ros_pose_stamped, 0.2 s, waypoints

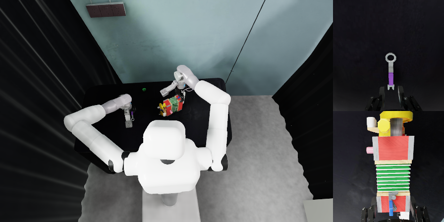R 536 -89 159, 0 0 -100, 88 48 0, 60. L 465 274 73, 26 3 -97, -16 99 -1, 28. Camera -193 4 1278, 48 0 -88, 0 -100 0
right_pose: {position: {x: 0.5361, y: -0.0893, z: 0.1593}, orientation: {x: -0.510, y: -0.860, z: 0.000, w: 0.000}}
right_gripper: {position: 0.0600}
left_pose: {position: {x: 0.4651, y: 0.2736, z: 0.0727}, orientation: {x: -0.081, y: 0.988, z: 0.004, w: 0.130}}
left_gripper: {position: 0.0279}

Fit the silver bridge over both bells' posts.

right_pose: {position: {x: 0.5361, y: -0.0894, z: 0.1593}, orientation: {x: -0.510, y: -0.860, z: 0.000, w: 0.001}}
right_gripper: {position: 0.0196}
left_pose: {position: {x: 0.4624, y: 0.2737, z: 0.0639}, orientation: {x: -0.076, y: 0.988, z: 0.012, w: 0.132}}
left_gripper: {position: 0.0266}
